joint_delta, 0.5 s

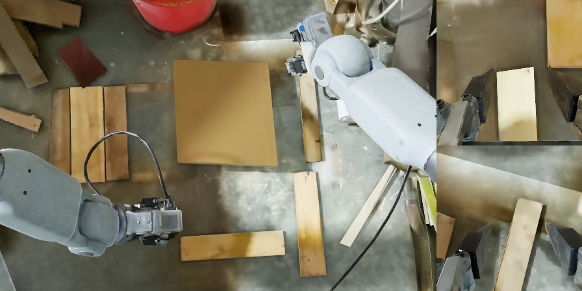R joints -22 60 -38 60 68 -41 16, 576 -203 59, 36 6 -93, 31 -95 5, 56. L joints -11 -63 129 -99 -57 0 -18, 237 99 51, 8 -42 -91, -100 0 -9, 51. Camera 132 12 1330, 20 -1 -98, -6 -100 0

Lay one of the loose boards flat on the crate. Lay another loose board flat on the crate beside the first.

R505546527432667519633501 L554469478492473520484524
